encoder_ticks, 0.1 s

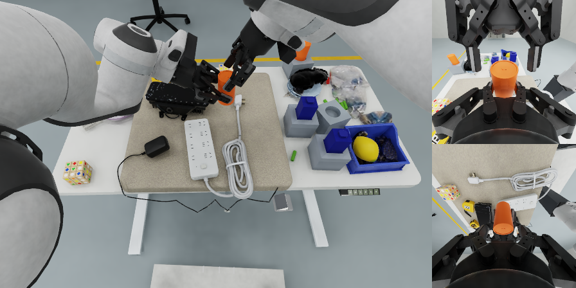R joints 15 3 -1 -106 32 113 48, 562 -1 290, 0 50 -87, -100 1 1, 85. L joints -15 7 10 -117 -68 110 74, 563 2 238, 1 -87 -50, -100 0 -1, 45. Camera 92 13 691, 54 2 -84, 4 -100 0
2216,2080,2041,841,2409,3337,2595,85,1875,2130,2161,720,1273,3298,2890,45

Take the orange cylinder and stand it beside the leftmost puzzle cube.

2215,2079,2039,843,2411,3334,2589,85,1875,2130,2162,720,1275,3294,2883,5
